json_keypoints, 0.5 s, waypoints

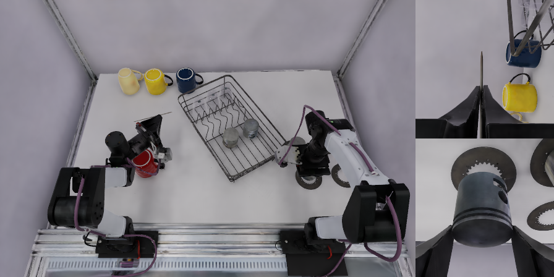R 226 -325 105, 2 3 -100, 100 7 2, 58. L 376 199 185, 68 -73 -2, -10 -7 -99, 2. Camera -156 7 954, 51 3 -86, 0 -100 -3
{"right": {"points": [223.5, -328.4, 225.1, 187.0, -327.6, 104.3, 264.7, -322.0, 106.0]}, "left": {"points": [294.3, 286.8, 186.8, 375.1, 198.4, 174.1, 377.3, 199.9, 195.5]}}

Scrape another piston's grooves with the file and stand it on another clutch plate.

{"right": {"points": [226.9, -334.8, 202.1, 205.8, -334.6, 82.5, 242.9, -334.2, 81.7]}, "left": {"points": [294.3, 286.8, 188.2, 375.4, 198.5, 177.1, 377.2, 199.9, 197.0]}}
